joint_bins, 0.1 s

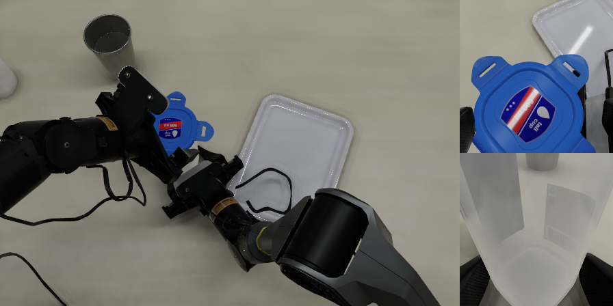R joints 59 134 -51 26 -59 -9, 305 85 21, 73 57 -37, 61 -79 1, 69. L joints -26 81 -48 -31 26 44, 300 95 186, 43 -45 -78, -72 -69 0, 99. Camera 46 -7 782, 35 1 -94, 3 -100 0

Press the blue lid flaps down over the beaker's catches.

128 128 128 128 128 128 150 120 126 128 158 130 85 255
